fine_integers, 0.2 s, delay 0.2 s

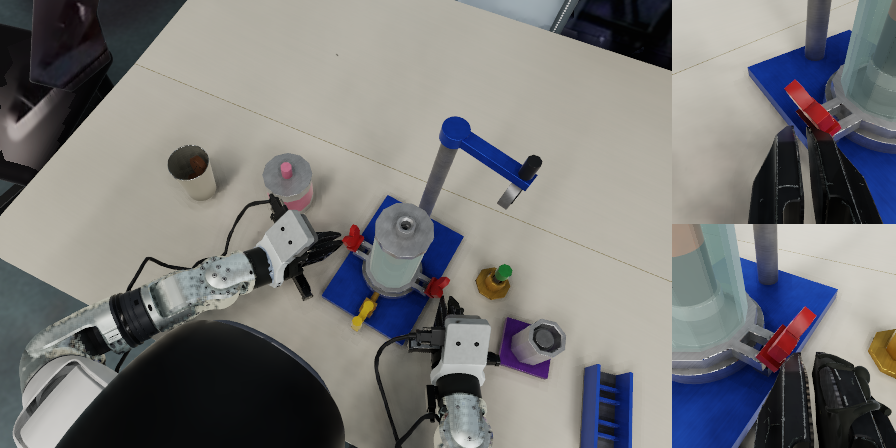R 311 -78 51, 83 46 -31, 49 -87 1, 7. L 312 98 49, 81 -49 -32, -51 -86 -1, 6. Camera 92 -37 697, 34 21 -92, 52 -85 0
31125,-7773,5111,-22585,-5943,-16379,687,31245,9785,4908,22402,-6251,16164,610

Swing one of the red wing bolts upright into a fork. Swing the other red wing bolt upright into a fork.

31085,-5758,6260,-22410,-5815,-16359,680,31401,7997,6101,22268,-6142,16235,528
